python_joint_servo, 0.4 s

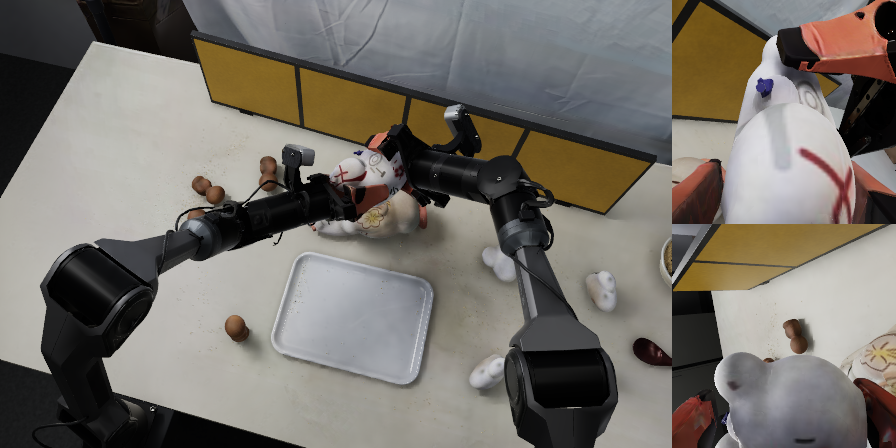R joints 18 119 -100 57 48 6, 475 -2 215, 35 74 -57, -12 -57 -81, 84. L joints -22 110 -57 46 -47 -75, 431 18 197, 61 -77 -18, -49 -54 68, 65. Camera -8 -48 985, 42 11 -90, 26 -97 0
right.servo_j([0.308, 2.080, -1.741, 0.991, 0.832, 0.105])
right.gripper.move(0.084)
left.servo_j([-0.383, 1.921, -0.990, 0.807, -0.820, -1.316])
left.gripper.move(0.065)

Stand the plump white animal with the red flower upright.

right.servo_j([0.309, 2.078, -1.735, 0.992, 0.830, 0.102])
right.gripper.move(0.100)
left.servo_j([-0.384, 1.918, -0.986, 0.804, -0.822, -1.314])
left.gripper.move(0.059)
